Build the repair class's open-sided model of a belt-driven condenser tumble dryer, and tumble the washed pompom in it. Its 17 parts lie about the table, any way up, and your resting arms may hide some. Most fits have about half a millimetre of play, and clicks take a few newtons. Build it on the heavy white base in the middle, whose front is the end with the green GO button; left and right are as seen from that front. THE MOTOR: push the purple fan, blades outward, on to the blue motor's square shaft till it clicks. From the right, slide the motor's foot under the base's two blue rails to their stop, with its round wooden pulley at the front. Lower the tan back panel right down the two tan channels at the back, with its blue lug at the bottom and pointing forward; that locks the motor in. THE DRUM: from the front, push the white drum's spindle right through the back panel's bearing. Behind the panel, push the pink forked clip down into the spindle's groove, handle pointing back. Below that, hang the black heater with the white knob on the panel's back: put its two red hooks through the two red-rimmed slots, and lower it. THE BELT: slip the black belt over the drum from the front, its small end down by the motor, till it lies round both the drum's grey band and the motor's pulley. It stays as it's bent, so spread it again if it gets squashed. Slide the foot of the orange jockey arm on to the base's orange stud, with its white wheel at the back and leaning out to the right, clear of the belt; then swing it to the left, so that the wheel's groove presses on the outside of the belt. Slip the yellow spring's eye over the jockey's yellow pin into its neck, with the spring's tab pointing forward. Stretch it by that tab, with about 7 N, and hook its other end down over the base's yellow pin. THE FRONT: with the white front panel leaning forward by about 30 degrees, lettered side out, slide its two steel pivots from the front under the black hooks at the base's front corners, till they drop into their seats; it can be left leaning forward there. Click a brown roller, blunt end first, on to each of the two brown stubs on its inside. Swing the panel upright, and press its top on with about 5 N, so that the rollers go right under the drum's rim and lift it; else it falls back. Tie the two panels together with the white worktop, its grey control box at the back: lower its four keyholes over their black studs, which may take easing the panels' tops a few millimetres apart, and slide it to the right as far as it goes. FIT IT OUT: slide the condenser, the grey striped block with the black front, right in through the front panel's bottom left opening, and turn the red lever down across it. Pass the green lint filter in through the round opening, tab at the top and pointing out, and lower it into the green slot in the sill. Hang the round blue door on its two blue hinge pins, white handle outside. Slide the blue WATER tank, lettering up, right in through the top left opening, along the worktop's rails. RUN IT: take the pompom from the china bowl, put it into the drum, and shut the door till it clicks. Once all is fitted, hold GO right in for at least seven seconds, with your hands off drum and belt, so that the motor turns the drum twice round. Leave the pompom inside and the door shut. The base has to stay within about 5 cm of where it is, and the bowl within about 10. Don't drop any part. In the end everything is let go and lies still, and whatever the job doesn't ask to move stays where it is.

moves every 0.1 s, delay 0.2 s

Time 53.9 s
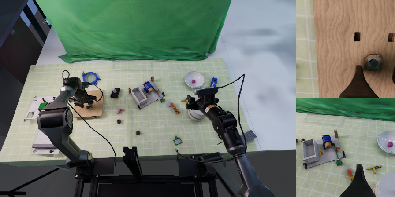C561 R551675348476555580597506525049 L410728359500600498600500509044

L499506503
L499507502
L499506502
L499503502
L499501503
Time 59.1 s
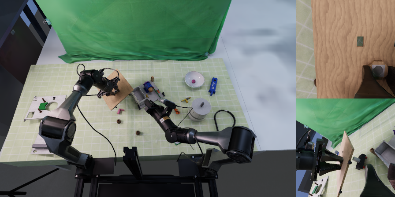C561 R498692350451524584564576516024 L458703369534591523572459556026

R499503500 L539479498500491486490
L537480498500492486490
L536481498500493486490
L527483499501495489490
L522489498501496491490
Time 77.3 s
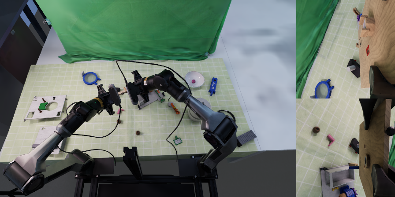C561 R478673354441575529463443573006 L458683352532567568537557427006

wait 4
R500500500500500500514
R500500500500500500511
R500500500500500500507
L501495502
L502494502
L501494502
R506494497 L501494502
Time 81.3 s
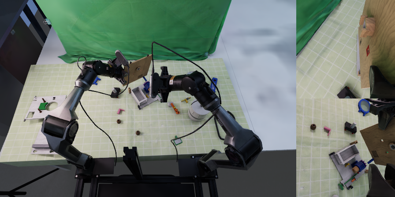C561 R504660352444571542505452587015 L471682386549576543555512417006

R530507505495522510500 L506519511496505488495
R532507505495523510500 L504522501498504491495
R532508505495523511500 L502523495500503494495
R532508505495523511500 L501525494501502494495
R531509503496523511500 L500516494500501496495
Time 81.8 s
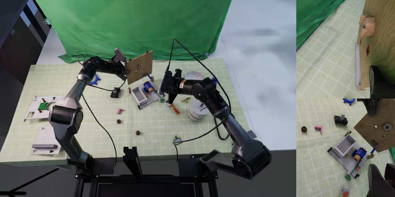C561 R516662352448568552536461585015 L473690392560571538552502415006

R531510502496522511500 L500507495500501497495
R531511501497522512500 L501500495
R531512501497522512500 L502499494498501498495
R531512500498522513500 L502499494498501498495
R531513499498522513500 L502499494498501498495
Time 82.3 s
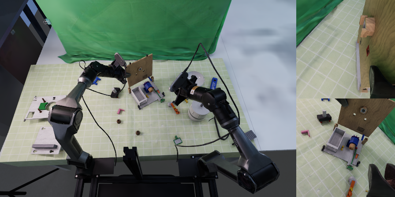C561 R529665352456564563566475571015 L472694392561569539552502415006

R530514498498522513500 L502499494498501498495
R530514497498522513500 L501500494
R528514497499520513500 L501500495
R524513498500517511500 L501500497
R519511498500514509500
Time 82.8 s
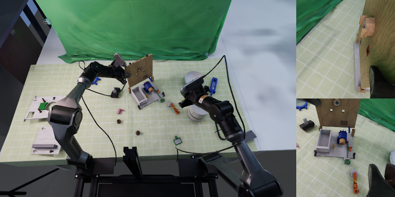C561 R541670350465559573587492548015 L473694391563568538552500415006

R512507500500509506500
R510506500500508505500
R510506500501507504500
R510507499501507504500
R510507500501507504500
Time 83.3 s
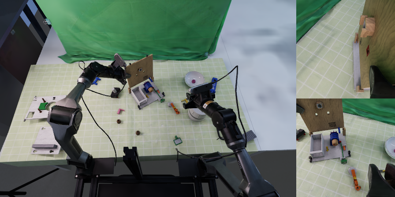C561 R546673348470557577594501535015 L473694390563568538552500414006

R509507500501507504500
R509507500501506504500
R509506500500506503500
R506504501500504501500
R503503501
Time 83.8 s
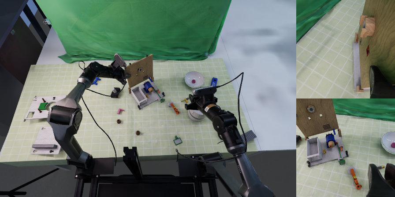C561 R550675347474555579596507527015 L473694390563568538552500414006

R502503502
R501503501
R500503501
R500503501
R500502501
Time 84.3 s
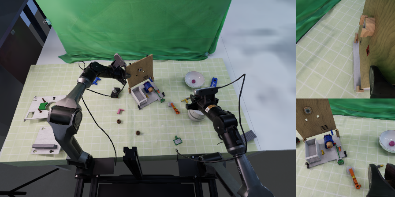C561 R551675347475555580597508525015 L473694390563568538552500414006

R500501501
hold
hold
L500501501
L499502502501500499495
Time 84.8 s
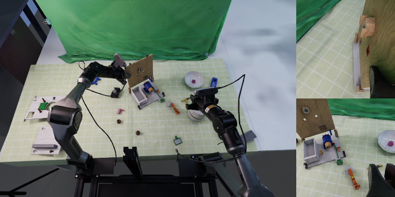C561 R551676348476555580597507524015 L473694390563568538552500414006

L499503502
L499504502
L498504502
L498504503
L498503503
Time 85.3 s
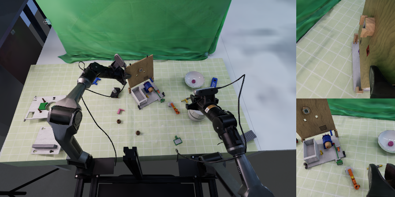C561 R551676348476555580597507524015 L473695390564567537550500414006

L497503504
L498504504
L498504504
L498504503
L498504502
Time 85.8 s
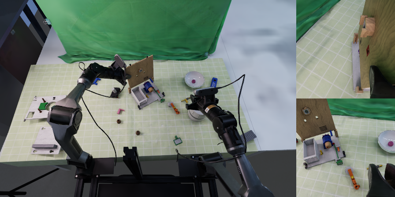C561 R551676348476555580597507525015 L473695390564567538551500414006

L498505502
L498505502
L498506502
L497507502
L496507501
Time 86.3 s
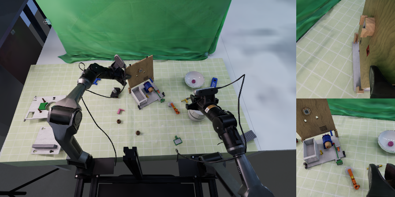C561 R551676348476555580597507525015 L473695390564567538551500414006

L495507499
L495508499
L494508499
L495508499
L495508499
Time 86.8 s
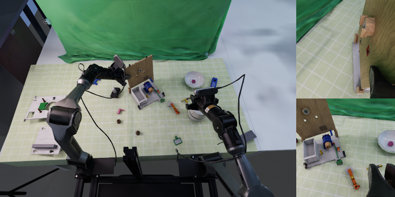C561 R551676348476555580597507525015 L473695390565566539551500414006

L496508500
L496508500
L496508500
L496508500
L497508500
L497507500
L497507500
L497506500
L497506500
L497506500
L498506500
L498505500
L498505500
L498504500
L499504500
L499504500
L499504500
L499503500
L499503500
L499503500
L499503500
L499503500
L499503500
L499503500
L501499501499500501495
L503495503
L503495503
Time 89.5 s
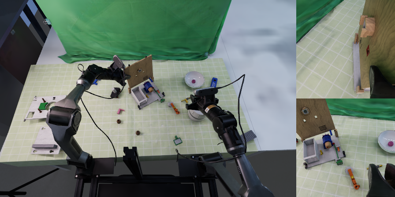C561 R551676348476555580597507525015 L472695390565565539552500415006

L505493502499501501495
L505493500
L505493499
L504493499
L504493499
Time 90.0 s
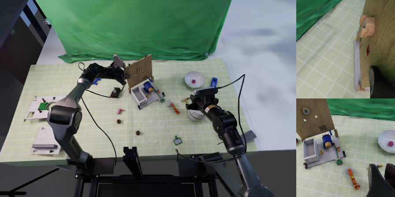C561 R551676348476555580597507525015 L472696391563568539553499415006

L504493499
L504493499
L503494499
L503494499
L502494500
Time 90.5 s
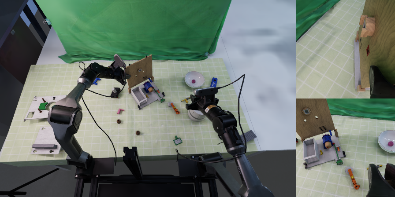C561 R551676348476555580597507525015 L472696391563568538552500415006

L502494500
L502495501
L502495501
L501496500
L501496500
L502497500
L501497500
L501497500
L501497500
L501497500
L501497500
L501497500
L501498500
L501498500
L501498500
L501498500
L501498500
L501498500
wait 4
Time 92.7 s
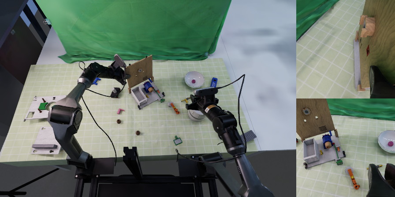C561 R551676348476555580597507525015 L472696390563569537551500414006

hold
L501497500
L501495501
L500495501501499499495
L498497501
L498499501
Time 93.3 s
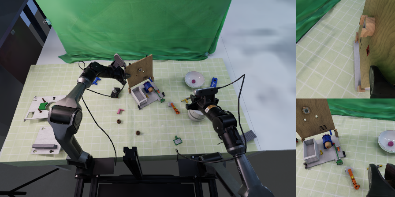C561 R551676348476555580597507525015 L473694391563568538551500414006

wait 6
L500502500
L501504499
L501505499
L501506499
L500505500
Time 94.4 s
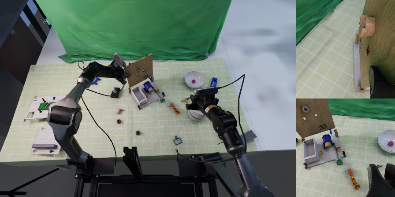C561 R551676348476555580597507525015 L473694391563567538552500415006

L500505500
L500504500
L501504500
L500505500
L500505500
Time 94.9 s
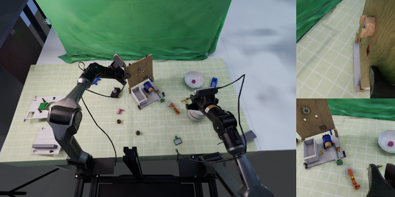C561 R551676348476555580597507525015 L473695390563567538552500415006

L500505500
L501505500
L500506500
L499506500500499500495
L499507500
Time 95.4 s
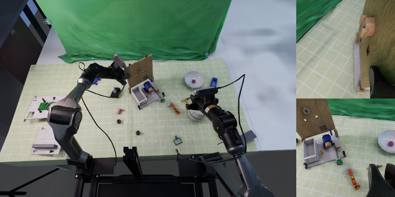C561 R551676348476555580597507525015 L473695390563567539552500415006

L499507500
L498506498
L497505497
L497505497499501501495
L497503497
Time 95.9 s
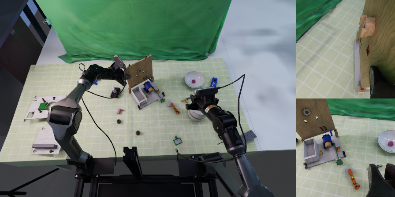C561 R551676348476555580597507525015 L472697390563567539553500415006

L497503497
L497503497
L498503497
L498503497
L498503497
L498503497
L497503498
L497503499
L498503499
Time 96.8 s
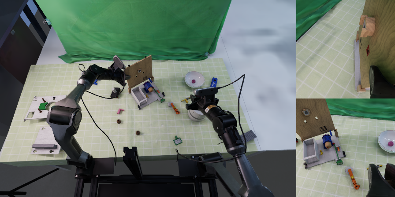C561 R551676348476555580597507525015 L472697390563567539553500415006

L498502499
L498502499
L498502499
L498502500
L498502500
L498502500
L499502500
L499502500
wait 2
L500502499
L501502499499500502495
L502503500498500502495
L503503500498500503495
L504504500498501504495
L505504501498502504495
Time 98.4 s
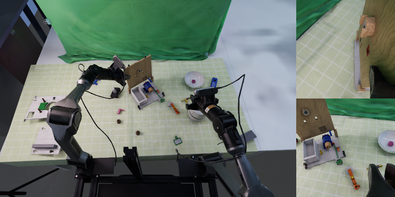C561 R551676348476555580597507525015 L472697390562568539554499416006

L506505501498502504495
L506505501498502504496
L505505501499502503495
L505505501
L504505501
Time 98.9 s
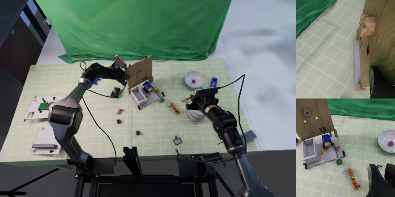C561 R551676348476555580597507525015 L472697390560571538554499416006

L504505501
L504505501
L504505501
L504503501
L503500500
L503498500
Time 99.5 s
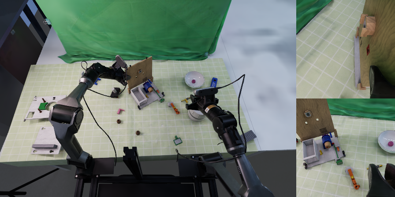C561 R551676348476555580597507525015 L472699391559572536553499415006

L503497500
L503498500
L502498500
L501498500
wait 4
L502500501499500502495
L504502501498499504495
L502504501499499503495
L499505501500499500495
L498508499501499498495
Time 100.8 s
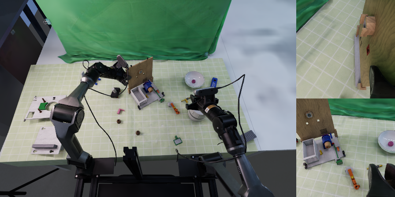C561 R551676348476555580597507525015 L473699391557574536553500415006

L497510499
L500508499
L502505499499500500495
L503505499
L503505500498500501495
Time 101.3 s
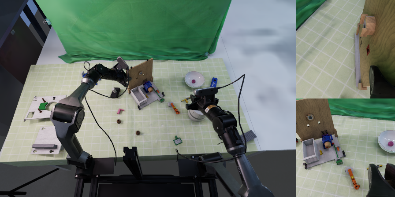C561 R551676348476555580597507525015 L473702391557574536553500415006

L500507501499499500495
L498508500
L497508499501499499495
L498510499501499498495
L500509499
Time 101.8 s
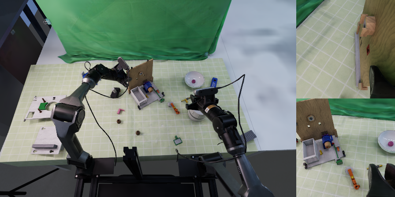C561 R551676348476555580597507525015 L473703391557574536553500415006

L502506499499500500495
L503505499
L503506500498500501495
L500507501
L498508500500499499495
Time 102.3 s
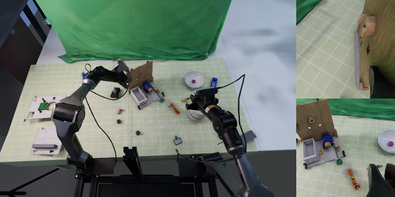C561 R551676348476555580597507525015 L473706391557574536553500415006

L498507500
L499508500
L500505499
L500504499
L500504500
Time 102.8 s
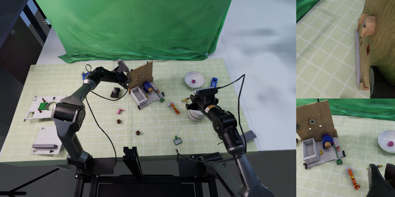C561 R551676348476555580597507525015 L473707391557574536553500415006

L499504500
L499504500
L499504500
L500503500
L500503500
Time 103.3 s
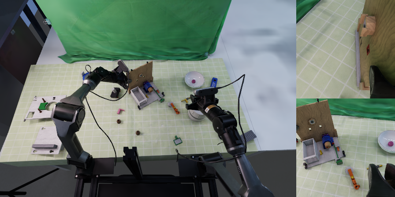C561 R551676348476555580597507525015 L473707390557573536553500415006

L499503500
L499503501
L499503501
L500503500
L500503500
L500502501
L499502501
L499502501
L499502500
L500502500
L500502500
hold
L499502501500499500514
L499502501500499500511
L500501500499500500507
L502491499
L502487499
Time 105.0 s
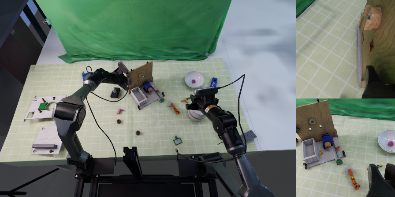C561 R551676348476555580597507525015 L472711391556575536554500416016

L502487500
L502489500
L502492500
L501496499
hold
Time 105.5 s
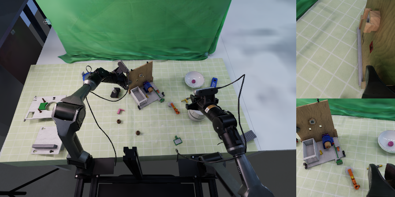C561 R551676348476555580597507525015 L472709391557574537554501416016

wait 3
L498498499
L497495497
R497498501502497499500 L492490494
R493496502505495498500 L487486491
R488491504510491495500 L483484489
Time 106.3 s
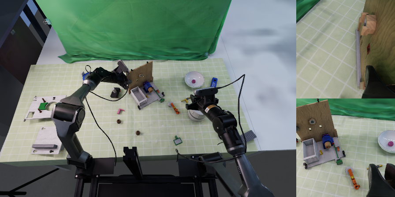C561 R550675348475555580596507525015 L472706390557573537553501415016

R484486506514489493500 L482484488
R482483506515488493500 L482479486501500503500
R482482505516489493500 L482473484504501505500
R486486504513491494500 L485477486504501505500
R487487503511492495506 L491475487505502506500
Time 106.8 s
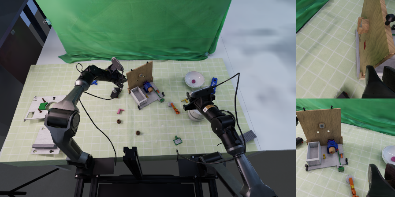C561 R545671350467544584592494539015 L466695386556573539553505415016

R487487502512492494506 L496471488507504507500
R486486501512492495500 L499465488509504508500
R486486501512493495500 L513466490509507506500
R487486500512493495500 L527471492508509503500
R487486500512493495500 L535477493506510502500
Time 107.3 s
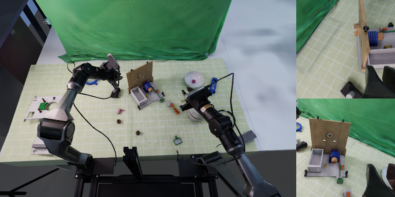C561 R539666350460533586586480547021 L463682381551573544548519414016

R487486499513493494500 L540486495504509500506
R487486498513493494500 L543493496501509499506
R488486498513494494500 L545501498499509498500
R488487497512494495500 L546505498498509498500
R488488496512494495500 L546507496498508497500
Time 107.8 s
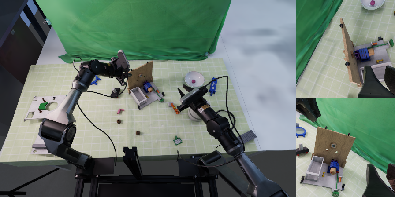C561 R533661350454521586579465551021 L479674379558570542535524410022

R488489495512493495500 L547508495498508497500
R489486495514494495500 L547509494497508496507
R489482494516494496500 L548508494497507495507
R490479494517494497500 L548508494497507495500
R491479493517495497500 L547509493498507495500
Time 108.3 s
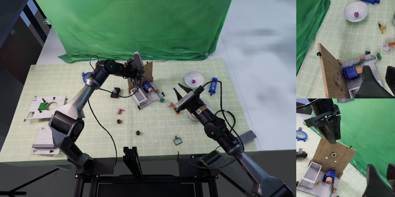C561 R528656348448510585571450550021 L497676376564570531524520405028

R491480492517495497500 L547510491498507495500
R491481490516495497500 L546511490497506495500
R491482489516495498500 L546512489497506495500
R492482488517496498500 L546512488497506494500
R492482488517497498500 L545512487497506494500
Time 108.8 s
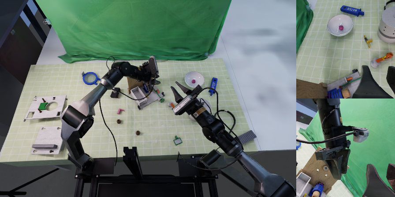C561 R524649345443495582565436541021 L515680371570568521514516402028

R493481487517498498500 L544513486497506494500
R494481487517498498500 L544514485497506495500
R495482487516499499500 L544515484497506495500
R497487491511499500500 L543516483497505495500
R499492494507500499500 L542516482497505494500
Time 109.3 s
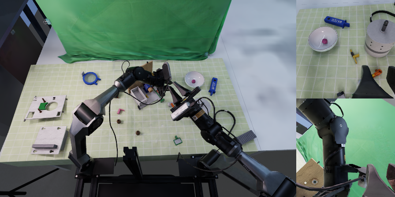C561 R521643341439479576561426528021 L532686364576564511506509401028

R500496498 L541516482497505494500
R501498499 L541518483497504494500
R501498499 L540519483497504494500
R501498499 L537519484498503494500
L528514489499502495500
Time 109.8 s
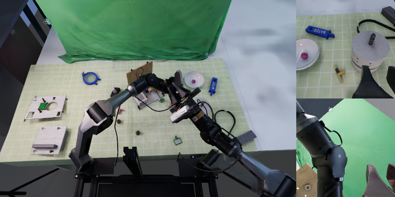C561 R520641340439475575560424524021 L547693356580560501500503400028

L523513494499500495500
L520513498499499495500
L519513500500498495500
L517513500500498496500
L514511500500498496500
